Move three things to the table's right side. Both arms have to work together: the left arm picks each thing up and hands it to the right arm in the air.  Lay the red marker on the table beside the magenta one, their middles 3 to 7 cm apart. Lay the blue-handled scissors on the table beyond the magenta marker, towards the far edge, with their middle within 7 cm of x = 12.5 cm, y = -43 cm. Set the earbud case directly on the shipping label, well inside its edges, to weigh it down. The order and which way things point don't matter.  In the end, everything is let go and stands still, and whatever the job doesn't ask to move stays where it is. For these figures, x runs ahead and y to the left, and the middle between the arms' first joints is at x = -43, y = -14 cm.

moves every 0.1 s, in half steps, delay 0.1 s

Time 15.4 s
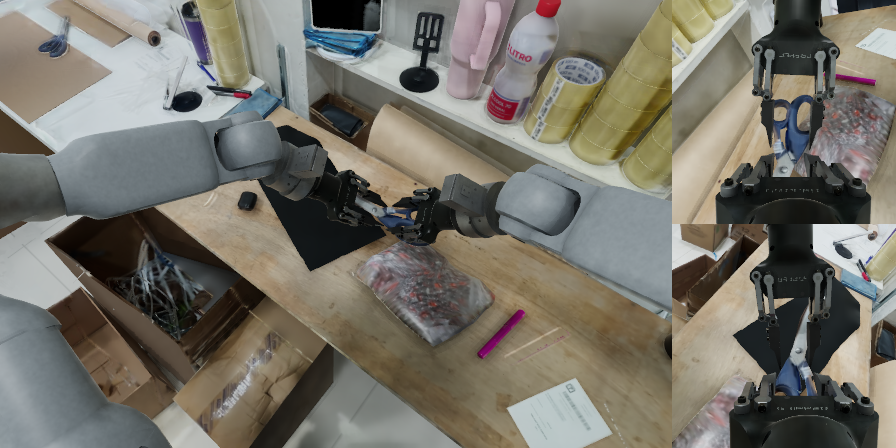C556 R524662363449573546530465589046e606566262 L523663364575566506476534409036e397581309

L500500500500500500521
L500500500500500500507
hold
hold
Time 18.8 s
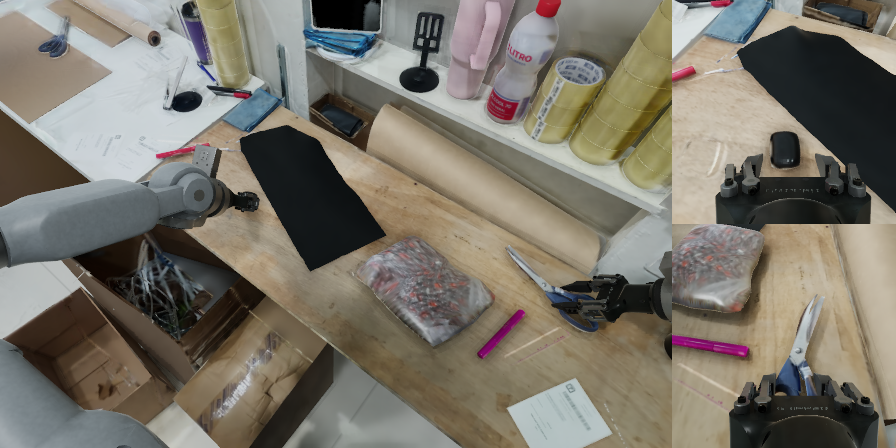C556 R611697338452579538563501578046e634591234 L447695398514582556597500476063e381589297

R499496503
R499496503
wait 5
R498504501 L499504504498496501500
R496508501 L499508509498494501500
R496508499 L496502514
R493510498 L496504512503494501500
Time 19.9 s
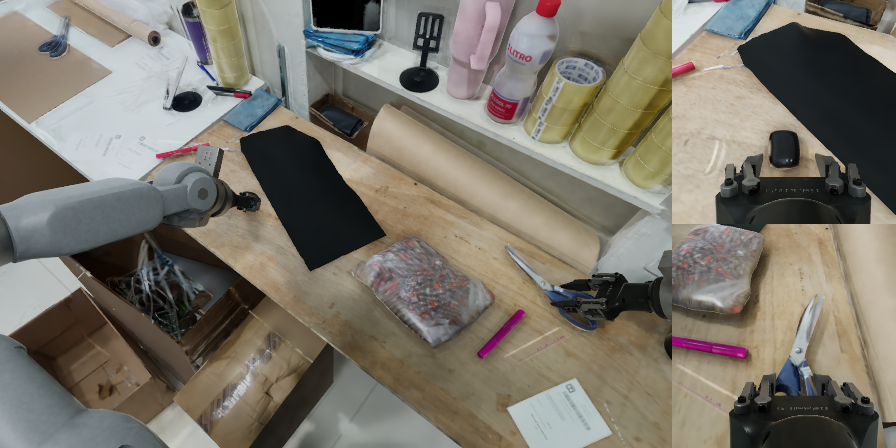C556 R611697339452579538562500578046e634591234 L447696398513582555597500478063e383589299

R491512499 L496506514503492501500
R491512499 L499506509
R491512499 L498506507
R491512499 L499508504
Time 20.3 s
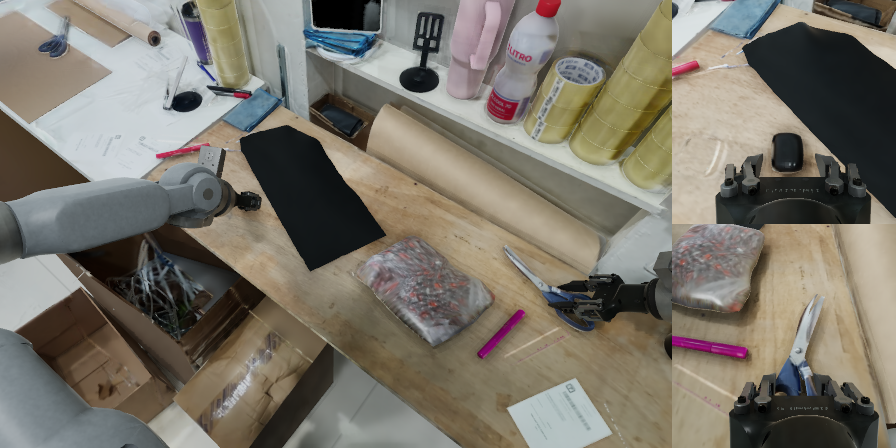C556 R610698339452579538562500578045e634592235 L447698400510582556598500481063e384589301

R491510497 L499508503
R491510497 L499508504
R491512499 L499510504
R491510499 L501508504
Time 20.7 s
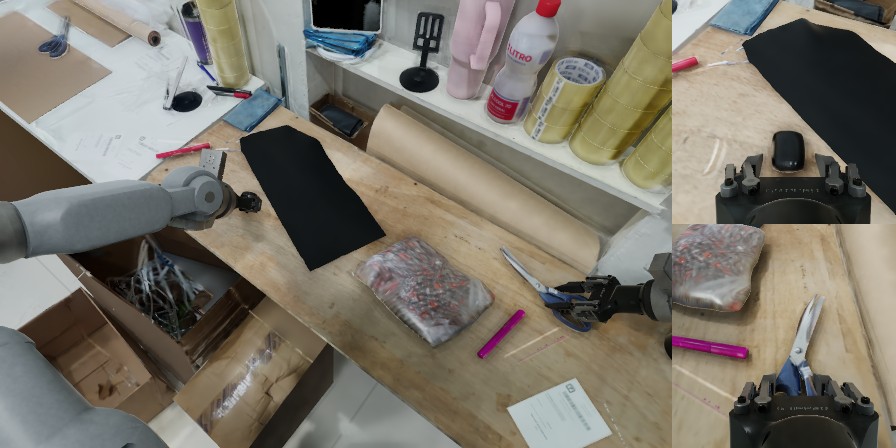C556 R609700339452579538562500578045e634592235 L446700400510582556598500481063e385589302

R493510498 L501508504
R495512497 L501508504
R497512497 L499508503
R497512497 L499502504
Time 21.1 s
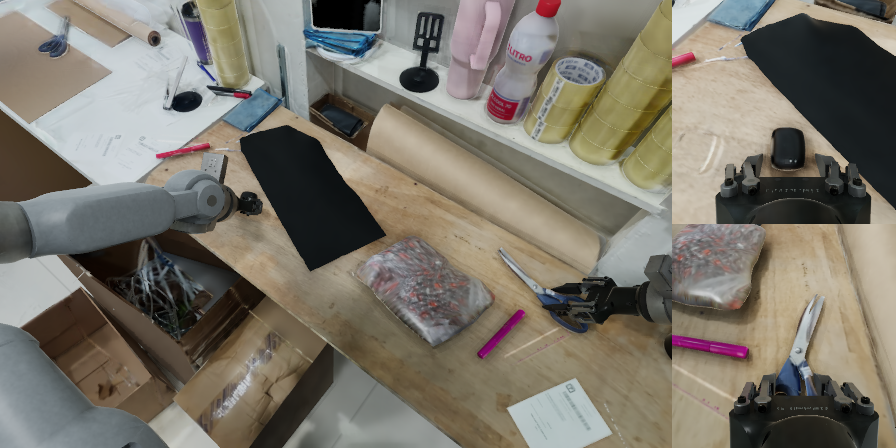C556 R608701339452579538562500578045e634593236 L447703400510582556598500481063e386590303

R497516499 L499498504
R500500500 L500500500
R500500500500500500490
hold
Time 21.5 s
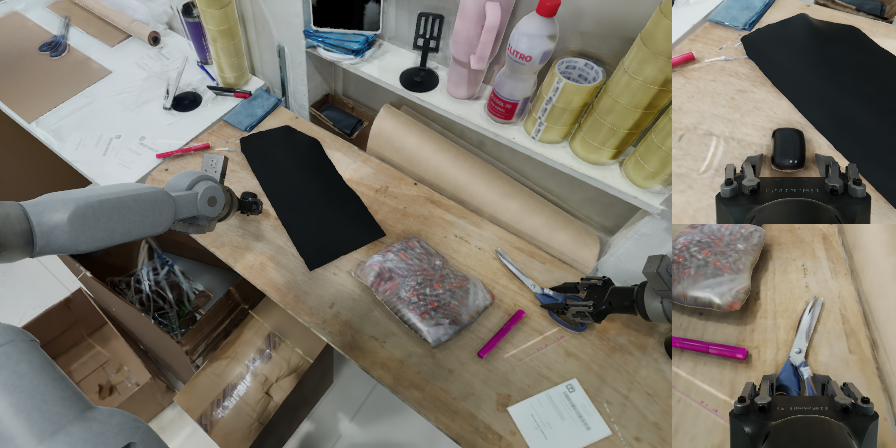C556 R608701339451578539562500578045e634593237 L447703401510582557598500481063e386590303

hold
R499504498
R499504498
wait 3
R499502498500500500520 L499498503
R499502498500500500520 L497496503
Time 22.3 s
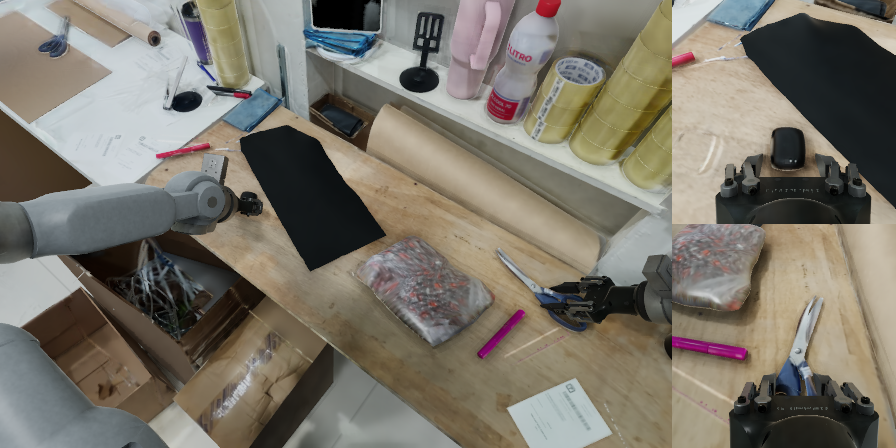C556 R608702340452578539562499578046e634593237 L447703400510582557598501481063e386590303

R499500498500500500518 L496494501500500500484
R502500499500500500506 L498492501500500500484
L498496501500500500460
L499498498500500500460
